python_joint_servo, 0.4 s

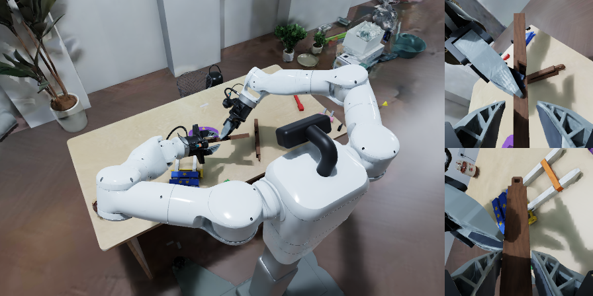R joints -1 -55 -15 -78 120 57 15, 430 11 174, -17 68 -72, 47 -59 -66, 28. L joints -1 -34 33 -94 -25 -35 -13, 430 46 172, 16 -90 -40, -73 17 -67, 33. Camera -277 364 1099, 56 -27 -78, -43 -90 0
right.servo_j([-0.024, -0.958, -0.255, -1.359, 2.087, 0.999, 0.258])
right.gripper.move(0.028)
left.servo_j([-0.016, -0.599, 0.584, -1.641, -0.438, -0.610, -0.231])
left.gripper.move(0.033)

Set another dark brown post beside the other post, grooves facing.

right.gripper.move(0.000)
left.servo_j([-0.001, -0.632, 0.579, -1.633, -0.432, -0.588, -0.207])
left.gripper.move(0.032)
